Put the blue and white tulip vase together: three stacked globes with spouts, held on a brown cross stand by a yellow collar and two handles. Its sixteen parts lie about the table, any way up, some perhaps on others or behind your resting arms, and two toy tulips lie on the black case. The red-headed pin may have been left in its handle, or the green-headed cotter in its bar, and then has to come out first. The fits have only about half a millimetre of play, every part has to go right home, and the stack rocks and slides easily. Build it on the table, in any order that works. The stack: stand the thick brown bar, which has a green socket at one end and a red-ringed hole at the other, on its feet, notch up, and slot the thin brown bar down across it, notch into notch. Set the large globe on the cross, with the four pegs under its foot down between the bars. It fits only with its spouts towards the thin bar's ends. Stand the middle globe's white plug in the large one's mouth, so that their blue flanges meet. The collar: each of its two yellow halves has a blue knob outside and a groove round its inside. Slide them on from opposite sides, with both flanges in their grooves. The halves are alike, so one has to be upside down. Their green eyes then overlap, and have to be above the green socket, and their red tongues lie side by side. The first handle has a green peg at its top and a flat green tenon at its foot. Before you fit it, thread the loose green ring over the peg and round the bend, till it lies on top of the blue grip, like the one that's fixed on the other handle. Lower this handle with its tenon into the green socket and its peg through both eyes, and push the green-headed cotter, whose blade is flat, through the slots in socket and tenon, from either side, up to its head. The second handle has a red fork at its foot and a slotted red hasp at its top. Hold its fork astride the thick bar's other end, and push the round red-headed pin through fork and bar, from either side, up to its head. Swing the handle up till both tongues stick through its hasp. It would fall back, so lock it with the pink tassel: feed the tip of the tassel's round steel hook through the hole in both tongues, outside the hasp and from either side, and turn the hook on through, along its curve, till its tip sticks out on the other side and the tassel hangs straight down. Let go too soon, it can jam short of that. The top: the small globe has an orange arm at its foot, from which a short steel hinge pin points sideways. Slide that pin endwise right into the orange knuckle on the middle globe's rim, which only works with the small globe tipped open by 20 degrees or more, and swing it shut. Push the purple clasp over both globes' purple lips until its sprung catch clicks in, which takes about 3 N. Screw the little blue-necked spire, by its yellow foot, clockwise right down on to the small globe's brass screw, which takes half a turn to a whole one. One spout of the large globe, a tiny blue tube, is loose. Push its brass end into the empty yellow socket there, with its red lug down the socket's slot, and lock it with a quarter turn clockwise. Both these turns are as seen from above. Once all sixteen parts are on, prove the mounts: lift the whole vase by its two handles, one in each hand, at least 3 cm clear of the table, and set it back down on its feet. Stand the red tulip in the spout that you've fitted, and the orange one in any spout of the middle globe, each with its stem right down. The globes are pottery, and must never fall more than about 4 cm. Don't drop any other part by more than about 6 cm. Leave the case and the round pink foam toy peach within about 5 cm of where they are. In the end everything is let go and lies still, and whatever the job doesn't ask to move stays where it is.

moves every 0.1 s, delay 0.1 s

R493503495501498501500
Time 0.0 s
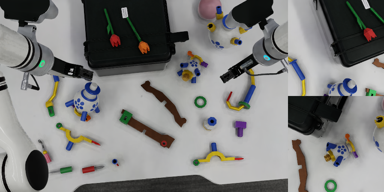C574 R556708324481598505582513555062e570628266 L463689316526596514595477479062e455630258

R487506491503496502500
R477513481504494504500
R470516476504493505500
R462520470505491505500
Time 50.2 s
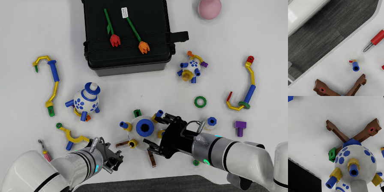C574 R506701286437570534454502411052e608625250 L483717277521594525418503557028e428649219

L502507492497500506500
L502504496498500503500e501497512
Le496496510
hold
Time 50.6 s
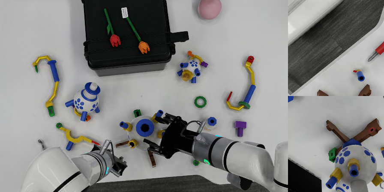C574 R506701286438570534454502411052e608625250 L483720274515597521417501555028e432649223

hold
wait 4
L499507498
L497514496501501500500
L495521494
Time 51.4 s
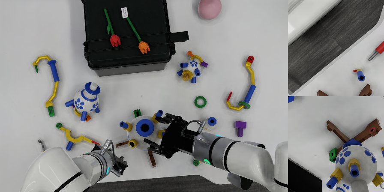C574 R506701287438570534454502411052e608625250 L484721274515596522417500556028e431649223

L494524494500501501500e492499493
L496524496e494498497
L497523498
L500520500
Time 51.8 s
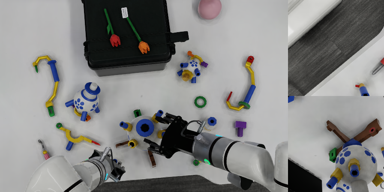C574 R506701287438570534454502411052e608625250 L482730272514597521418499557028e429649221

L502517501
L503512502
L503510502
L502505502e497498506
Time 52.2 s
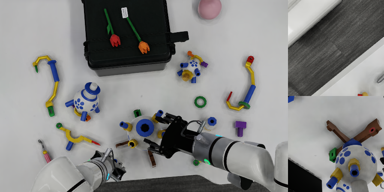C574 R506701287438570534454502411052e608625250 L482737273514597521418499557028e430649221

L502501501e496497506
L500499501501501500471
L500500500500501500471
L500500500500500500483
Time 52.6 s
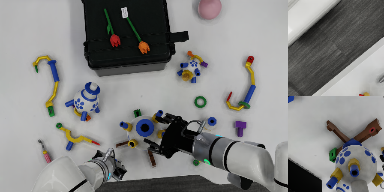C574 R506701287438570534454502411052e608625250 L483738273515597522418499558015e430649222

L500500500500500500488
L500500500500500500488
L500500500500500500488
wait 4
R500497500499504504500 L500491500
R500493500498507507500 L499481500
R500491498496511512500 L493475501500506499490
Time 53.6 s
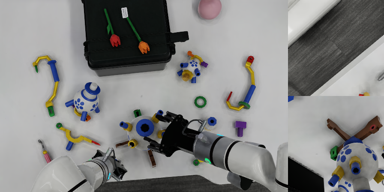C574 R507700287437569536450500413052e609626247 L483735273515597522418499558013e429648223

R499488499495514515500 L487473502500512499490
R500487498493516519500 L479474504500516500490
R500484498492517522500 L477475505501520499490
R501484499491516523500 L477476506502522499490
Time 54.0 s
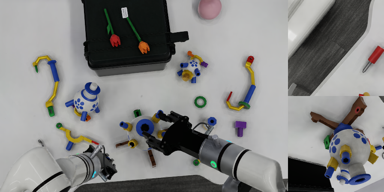C574 R506693288430556544437480425052e612633233 L478725273521596518432501573013e419642226

R502485499491515523500 L480476505502523498490
R501485500492513521500 L487477504503524497490
R501487500492512520500 L491479504504524496490e481480502
R501489501493509517500 L498480503506524495490e486485497
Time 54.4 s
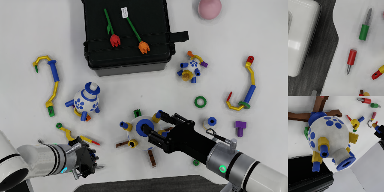C574 R507686289425540552434451443052e612637218 L471716275529595513462499593013e407631229

R501491501494507514500 L500482502507522495490
R500493501496505511500 L504483501510522494490
R500494500497504509500 L507484502513521494490
R500498499498502505500 L513487499515519494490
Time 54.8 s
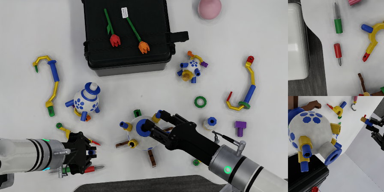C574 R507682289423530557440435453052e611638213 L472708276540590514497486599013e402626227

L517489498516519494490
L522492497515517495490
L524494498515515496490
L526496498514514496490e507514487
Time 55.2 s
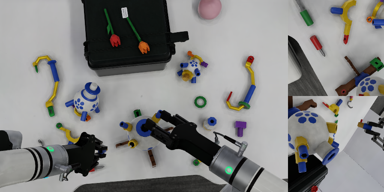C574 R507682289423529557441433455052e611638212 L480704276551583522521463590013e400626221

L525498498512512497490e508515488
L523502501510508497490
L520506502508507498490
L513511503504503499490
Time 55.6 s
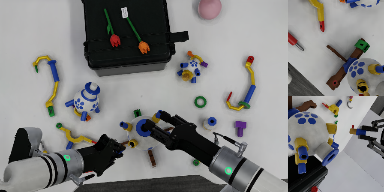C574 R507682289423529557441433455052e611638212 L489704276557577527534448578013e403631218

L510512505
L505507503
L503501501
hold
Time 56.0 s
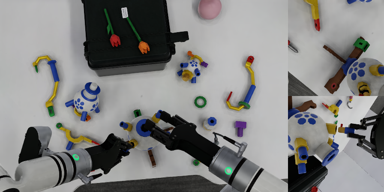C574 R507682289423529557441433455052e611638212 L492708278558576528535446577013e406633219

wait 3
L500500500499501500490
L500500499
L500502501
L501504501
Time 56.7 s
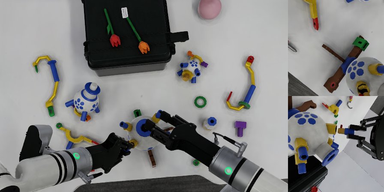C574 R507682289423529557441433455052e611638212 L492708278558576527535446576013e406633220

L502505501
L502505502
L502505503
L503505503
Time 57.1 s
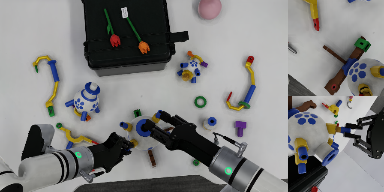C574 R507682289423529557441433455052e611638212 L493710279558577527535446577013e407634221

L503505502
L503504502
L502502501
hold
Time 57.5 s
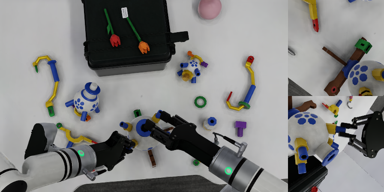C574 R507682289423529557441433455052e611638212 L494711279558577527535446577013e408635222

hold
hold
L500501500504508504490
L500500500508515508490
L498500500510519511490
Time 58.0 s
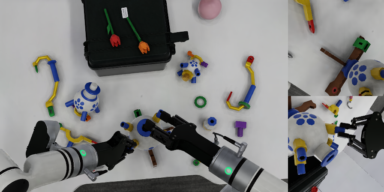C574 R507682289423529557441433455052e611638212 L494711279558578526543445572013e408634224

L498500500512522512490
L499500500512523512490
L499500500511523512490
L498500501511524512490
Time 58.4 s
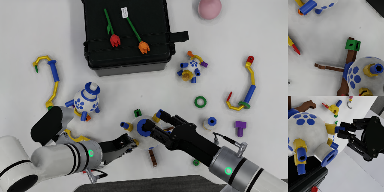C574 R507682289423529557441433455052e611638212 L494711279551583521571445544013e409630233

L498500501511524512490e508494519
L498500501511523512490e510496516
L500500500511523511490
L499500500511524512490
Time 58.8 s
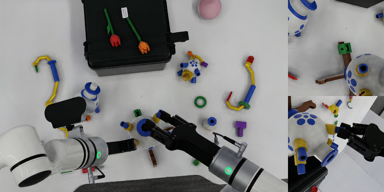C574 R507682289423529557441433455052e611638212 L494712279542589518589456508013e412627242

L499500500511523512490
L499500500511523511490
L499500500511523511490
L499500501510520510490
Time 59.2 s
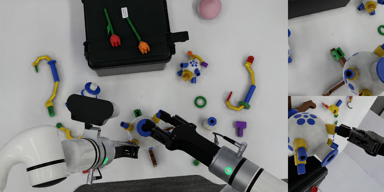C574 R507682289423529557441433455052e611638212 L494712279533592519592473471013e416624250

L499500501509518509490e512499509
L499500500507515508490e510500507
L500500500506513507490
L500500500503507504490
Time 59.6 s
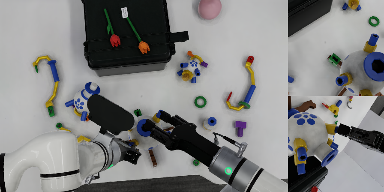C574 R507682289423529557441433455052e611638212 L493712279526594522584489447013e420622254

hold
hold
hold
L499500500500500500517
L499500500500500500517
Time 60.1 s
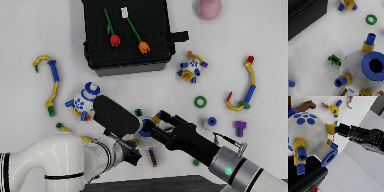C574 R507682289423529557441433455052e611638212 L494712279525594523582492443014e421622255

L499500500500500500514
hold
L498494499
L497488497
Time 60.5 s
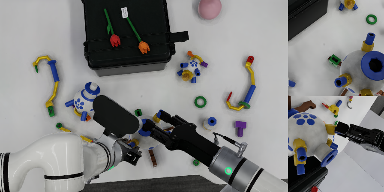C574 R507682289423529557441433455052e611638212 L493711279525594523582492443028e421621255

L495482497
L493479497
L490487506500500503500
L487497515500499505500
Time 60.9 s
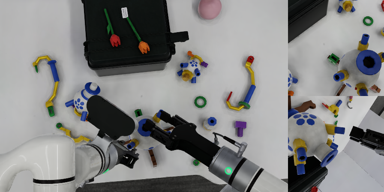C574 R507682289423529557441433455052e611638212 L492705277526594523582491443028e419618256

L482502526500498507500
L477503531499498509500
L473502538499497510500
L471502540499497511500e512494509
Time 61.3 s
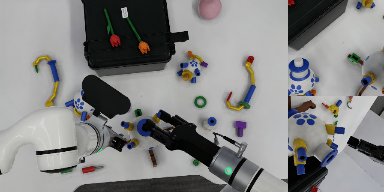C574 R507682289423529557441433455052e611638212 L483706288514597521583500445028e421613260

L472502539499497511523e514497508
L477502533499497510523
L482502527499498508515
L484502523499499506500
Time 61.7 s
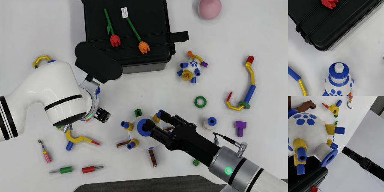C574 R507682289423529557441433455052e611638212 L472707301500598520584511447048e426611263

L488501517499499505500
L490500513500499504500
L496500506
L498501502
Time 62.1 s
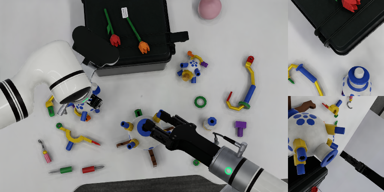C574 R507682289423529557441433455052e611638212 L465707309492598519584517448051e430609266

hold
hold
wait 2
L503505504
L505511508
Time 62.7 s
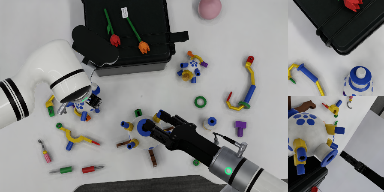C574 R507682289423529557441433455052e611638212 L465708309491598518584517448051e432610266

L506517512
L507520514
L506521512
L506520510
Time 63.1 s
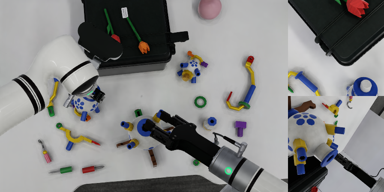C574 R507682289423529557441433455052e611638212 L466714314491598518584517448051e437613266

L503518506
L502516504
L501513502
L500511501
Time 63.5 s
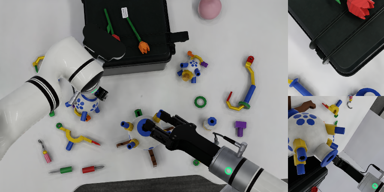C574 R507682289423529557441433455052e611638212 L467722317491598518584517448051e444618265

L501506500
L500502500
L500501500499499500460
L500500500499499500460
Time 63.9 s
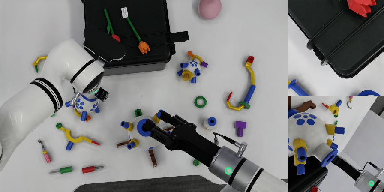C574 R507682289423529557441433455052e611638212 L467724318491598518584517448046e445619265

L502500500500500500460
L501500500500500500460
L500500500500500500460
hold
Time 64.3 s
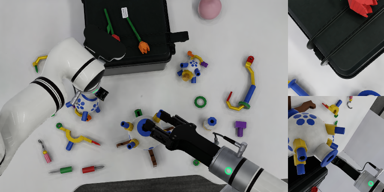C574 R507682289423529557441433455052e611638212 L467724318491598518584517448042e445619265

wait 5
R506498498503499501500 L499489500
R511496495506498503500 L499479500501499499490
R520496492509497504500 L493475501503493495490
R525494490511496505500 L487476500504488491490
R531492489513495506500 L479479500504483487490
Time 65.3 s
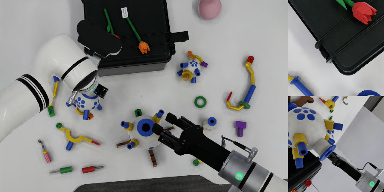C574 R512679287420518557448434447052e614636212 L467716317496598520588513455042e437615265

R533490487515495507500 L478480500505480484490
R530491488515496506500 L478482499504479483490
R526492488513496506500 L481484498503480482490
R520491490511496506500 L486485497502479481490e461509465
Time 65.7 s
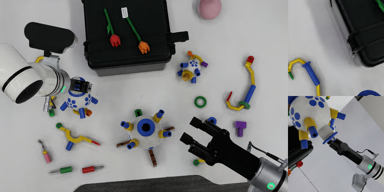C574 R525676282415499553458441431052e615634213 L460708316512595528598493482042e416614256

R517492492509497505500 L489486494501479480490e466512462
R512494494507498504500 L495488492500479479490
R510495496506499503500 L498489491499479478490
R504497498503499502500 L503489489498481477490
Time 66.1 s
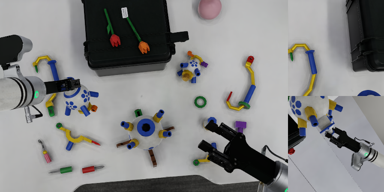C574 R532673279414487549464446424052e613637215 L457702314529589536593465511042e404617241

L505489488497481477490
L508490488495482477490
L510490488495483476490
L513490487494484475490e502522465
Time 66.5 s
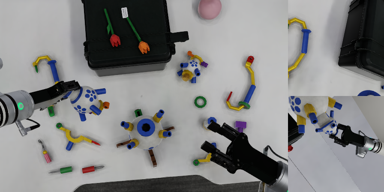C574 R532672279414485549465447423052e612638216 L460698309547577543570438535042e399622227

L514491486493485475490
L516492485492487474490
L517493485492488474490
L520493485491489474490
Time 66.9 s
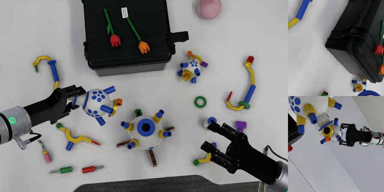C574 R532672279414485549466447422052e612638216 L465694304563561548537422551042e402631214

L522493484490490474490
L524494483490492474490
L527495482490493474490
L530495481489494475490
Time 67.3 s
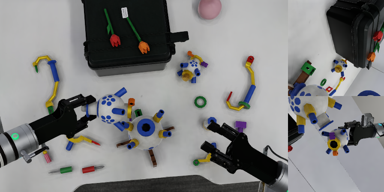C574 R532672279414485549466447422052e612638216 L474692298575542551500422563042e410639206

L532495481489496476490
L533495481490497477490e530519493
L534496481490498477490e532518495
L532496482491499479490
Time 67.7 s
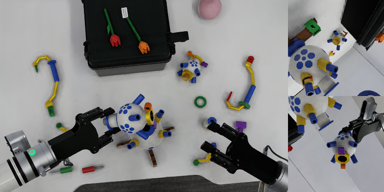C574 R532672279414485549466447422052e612638216 L487691290583522551472437572042e421646202

L529496485492500481490
L525496487493500484490
L522495489494501486490
L517495492496501490490
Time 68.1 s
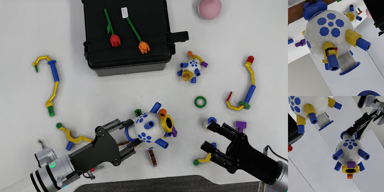C574 R532672279414485549466447422052e612638216 L496691285586508550459452577042e429650203

L513496494497501492490
L508497497498501495490
L504497499
L501497501
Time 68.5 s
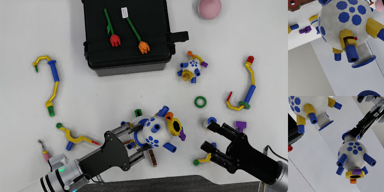C574 R532672279414485549466447422052e612638216 L501691282587501549455460580042e433651206

L501498500
L501498500
L501497500
L501497500
L501498500
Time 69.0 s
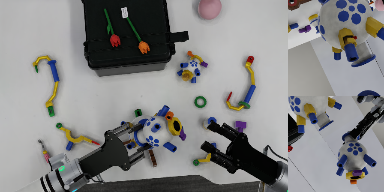C574 R532672279414485549466447422052e612638216 L502690282587501549455460580042e433651206

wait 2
R493503502
R486505503
R479507505499500499500
R476509507
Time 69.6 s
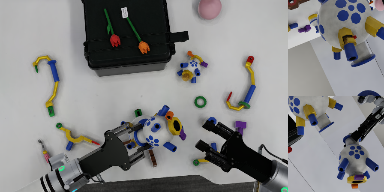C574 R529674280414485549465447423052e610639217 L502690282587500549455460580042e433651206

R475506508499500500500
R476504508
R480501507
R482499508
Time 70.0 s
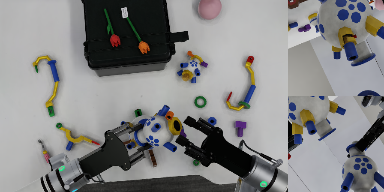C574 R520676283414487549464446423052e606642218 L502690282587500549455460580042e433651206

R486498507
R490497506
R495499503
R498499501
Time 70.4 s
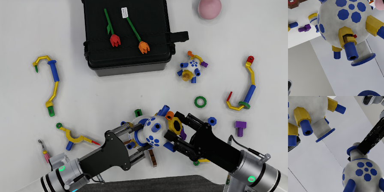C574 R515676285414486549465446423052e604643220 L502690282587500549455460580042e433651206

R500500501499500500460
R500500501499500500460
R500500500500500500460
R500500500500500500465
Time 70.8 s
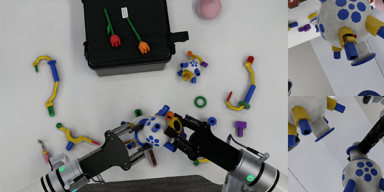C574 R514676285414486549465446424036e604643220 L502690282587500549455460580042e433651206

R500501500500500500465
R500501500500500500465
hold
hold
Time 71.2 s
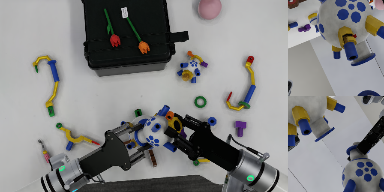C574 R514676285414486549465446424036e604644220 L502690282587500549455460580042e433651206

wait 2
L500500500500500500514
L500500500500500500511
L496500498500500500509
L491501496
